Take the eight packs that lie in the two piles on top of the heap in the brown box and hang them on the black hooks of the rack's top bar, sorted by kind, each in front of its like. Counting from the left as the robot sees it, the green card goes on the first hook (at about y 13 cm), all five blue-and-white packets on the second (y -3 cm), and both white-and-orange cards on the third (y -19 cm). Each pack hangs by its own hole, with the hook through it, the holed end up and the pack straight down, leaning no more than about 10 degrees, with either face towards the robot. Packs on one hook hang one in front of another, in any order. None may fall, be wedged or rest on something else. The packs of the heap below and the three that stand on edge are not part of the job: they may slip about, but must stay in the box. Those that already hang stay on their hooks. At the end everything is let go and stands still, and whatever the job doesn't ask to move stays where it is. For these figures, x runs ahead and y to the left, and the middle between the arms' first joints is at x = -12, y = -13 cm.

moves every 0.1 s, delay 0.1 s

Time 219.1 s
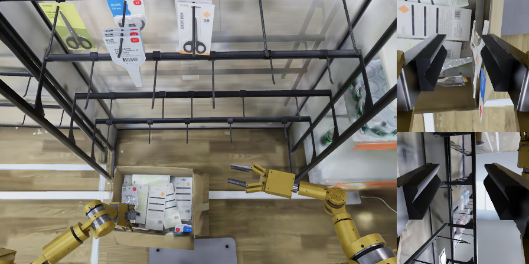C570 R531822332406520527472497404044e632788242 L431884292518598498492499400034e370791245

L491507489e498500494
L498502497
hold
hold
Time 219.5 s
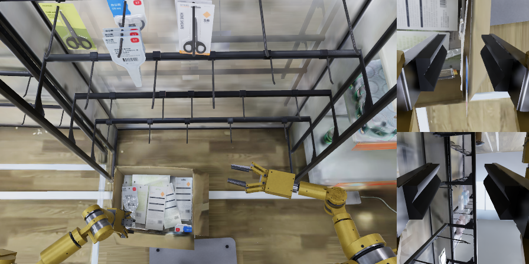C570 R531822332406520527472497404044e632788242 L429886290516599496491498400034e369791242

hold
L501506500500501500500
L502512500500502500500
L501514499500503500500
L501510499
L501510500500501499500
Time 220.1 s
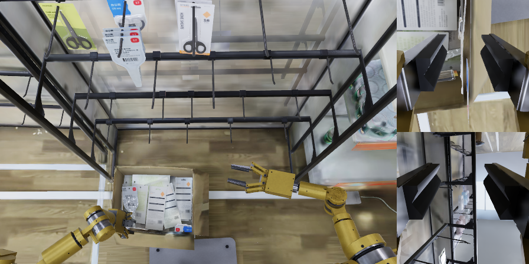C570 R531822332406520527472497404044e632788242 L429891289516599496488498401034e369791242

L502513500500502499500
L501514499500503500500
L501510499
L501510500500500500486
